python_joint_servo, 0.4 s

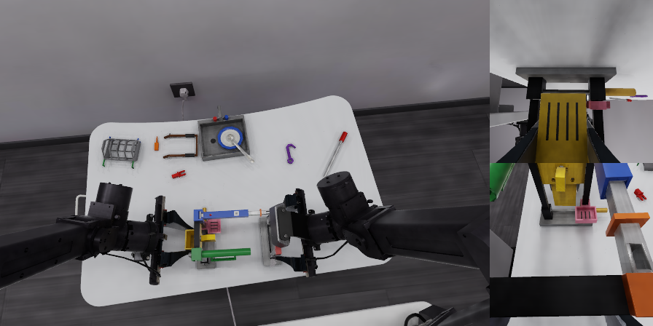R joints 23 101 28 14 -43 -53, 228 -82 66, 5 77 -64, 100 -7 0, 82. L joints -17 108 40 -7 48 -107, 242 93 65, -8 -76 -64, 99 -10 -1, 40. Camera 135 -7 743, 37 -5 -93, -13 -99 0
right.servo_j([0.401, 1.769, 0.489, 0.251, -0.742, -0.923])
right.gripper.move(0.082)
left.servo_j([-0.288, 1.882, 0.699, -0.118, 0.843, -1.859])
left.gripper.move(0.040)

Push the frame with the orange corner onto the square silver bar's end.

right.servo_j([0.425, 1.779, 0.495, 0.278, -0.719, -0.888])
right.gripper.move(0.041)
left.gripper.move(0.000)
